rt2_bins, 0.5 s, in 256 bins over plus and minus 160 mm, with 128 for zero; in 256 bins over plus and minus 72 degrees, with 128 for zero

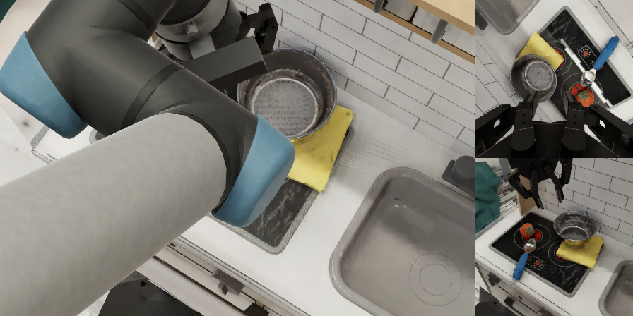R 380 69 206, 17 -16 -97, -74 63 -23, 37. Camera 74 -132 962, 28 18 -94, 53 -85 0

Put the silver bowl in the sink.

0 129 126 121 128 128 128 146
